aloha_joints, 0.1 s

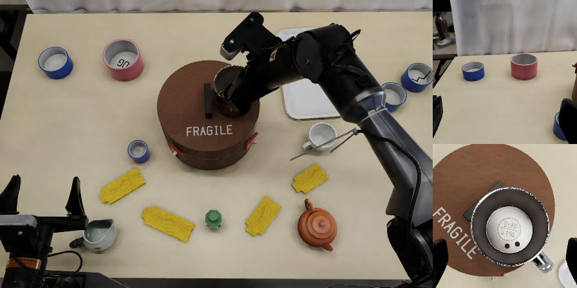R joints 26 101 -95 14 60 -28, 380 -49 245, 31 39 -87, 78 -62 0, 100. L joints 1 0 1 1 14 4, 185 304 195, 98 6 -17, 4 -99 -10, 100. Camera 8 -16 849, 37 3 -93, 3 -100 -1
[0.017, 0.006, 0.023, 0.022, 0.246, 0.071, 1.00, 0.457, 1.771, -1.659, 0.243, 1.044, -0.484, 1.00]

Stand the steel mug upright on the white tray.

[0.017, 0.006, 0.023, 0.022, 0.246, 0.071, 1.00, 0.471, 1.803, -1.611, 0.239, 0.959, -0.474, 1.00]
